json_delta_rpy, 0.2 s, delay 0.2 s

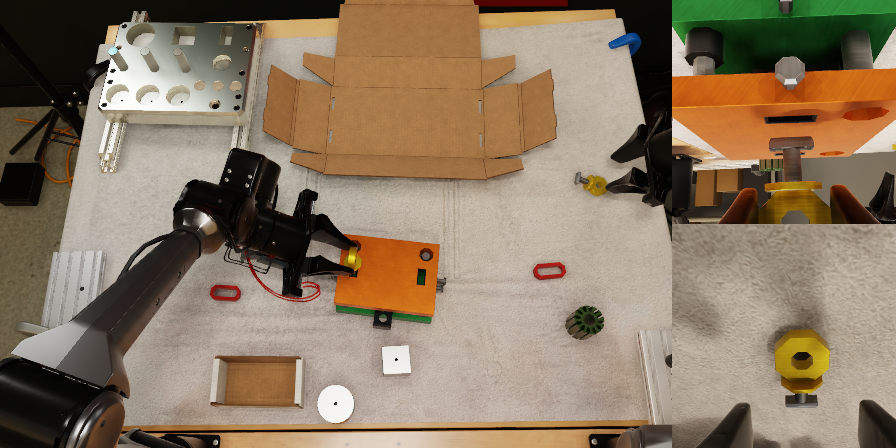R 401 -333 62, 13 41 -90, -95 31 0, 46. L 262 70 104, -11 -79 -61, 99 -13 -1, 30. Camera 11 33 853, 37 6 -93, 0 -100 -7

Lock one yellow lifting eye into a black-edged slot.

{"right": {"rotation": {"roll": 0.0, "pitch": -0.2, "yaw": 0.1}}, "left": {"position": {"x": -0.5, "y": -0.2, "z": -1.8}, "rotation": {"roll": 0.0, "pitch": -0.2, "yaw": 0.0}, "grip": 0.07}}
